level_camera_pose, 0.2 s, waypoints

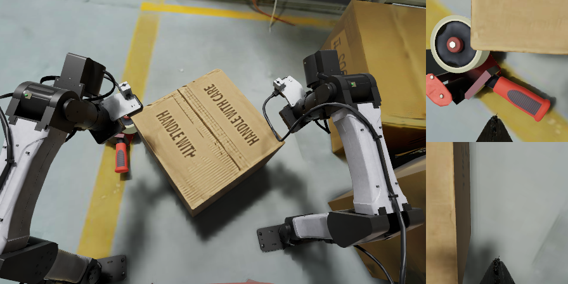R 256 572 324, -8 96 28, 80 -11 59, 0. L -213 566 286, 8 93 35, 59 23 -77, 0. Camera 822, 7 92 39, 100 -8 0
R564643331492596528580489559000 L447641321508593535559523423000

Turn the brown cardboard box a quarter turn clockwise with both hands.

R565638329493593535581485557000 L447637322511591541560526425000
